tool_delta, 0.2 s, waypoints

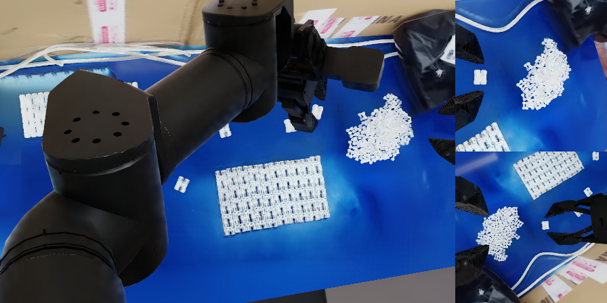R 449 710 145, -32 94 14, 39 0 92, 43. L 307 835 194, 52 84 -15, -29 0 -96, 39. Camera 851, 18 97 14, 98 -19 0

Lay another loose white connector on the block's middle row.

R500500500500500500501 L501500501499501500474
